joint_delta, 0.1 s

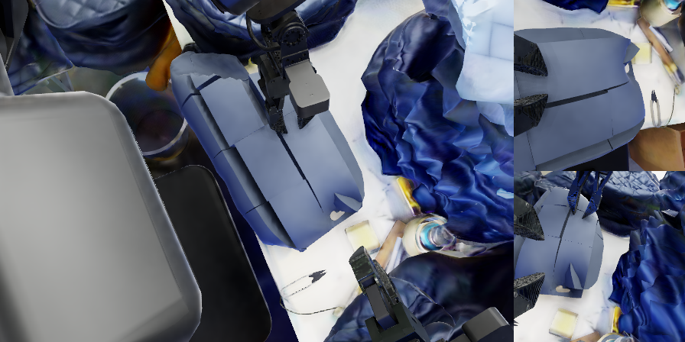R joints -35 -70 56 -115 -108 42 -2, 336 -116 239, 15 72 -67, 35 -68 -65, 41. L joints 89 123 55 -118 41 30 -24, 329 143 151, -3 -40 -92, -100 6 0, 23. Camera 179 -51 1001, 7 16 -98, 92 -38 0

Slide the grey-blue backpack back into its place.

R500500500500500500500501 L508516506504511507508501
